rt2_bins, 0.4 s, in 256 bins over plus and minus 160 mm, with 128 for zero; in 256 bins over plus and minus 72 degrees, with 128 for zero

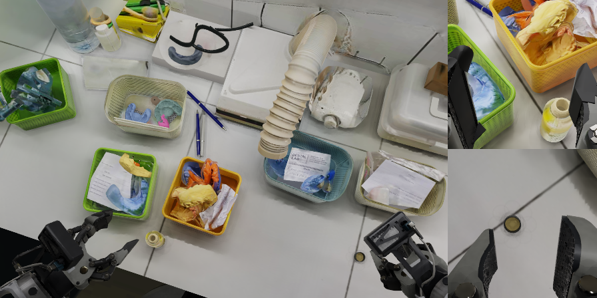R 302 -218 134, 38 39 -84, 77 -63 5, 36. L 215 235 143, 82 -52 -24, -54 -84 2, 55. Camera 210 48 891, 25 7 -97, 26 -97 0

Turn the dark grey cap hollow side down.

0 120 129 109 124 133 139 180 109 119 107 126 123 124 142
